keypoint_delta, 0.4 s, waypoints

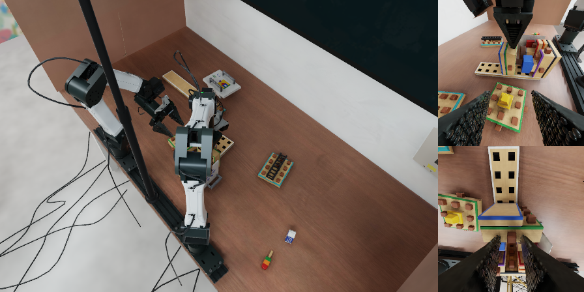R -43 945 681, 1 100 0, 75 0 -66, 32. L -170 953 777, 74 45 -50, -57 1 -82, 67. Camera 1070, 0 81 59, 100 0 0

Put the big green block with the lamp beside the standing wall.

R500494502499500505505500499 L500500500503500504498500496
